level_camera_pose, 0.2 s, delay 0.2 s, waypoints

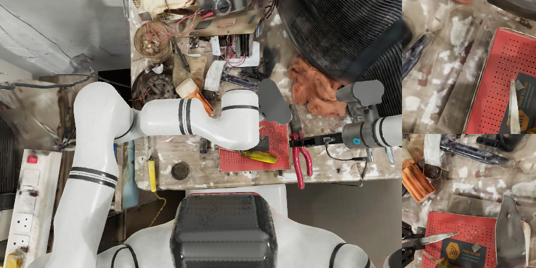R 171 732 64, -54 84 -1, 83 53 18, 40. L 6 741 82, -2 100 1, 37 2 -93, 10. Camera 855, -13 98 12, 99 13 0
R543683266446584499583553518040 L501685270498600501537502407010

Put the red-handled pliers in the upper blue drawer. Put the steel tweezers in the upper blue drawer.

R523680266436577498576564515000 L471683268492600504565509424000
